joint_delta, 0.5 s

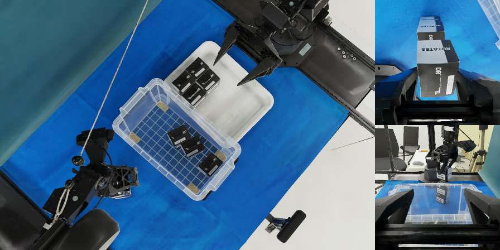R joints 0 -55 66 -1 -12 0, 5 -174 305, 2 100 2, 100 -2 3, 70. L joints 14 -20 31 -4 77 -36, 50 216 179, -5 -4 -100, -63 -78 6, 48. Camera -134 134 1230, 13 -15 -98, -75 -66 0

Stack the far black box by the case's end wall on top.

L504513512502484495494
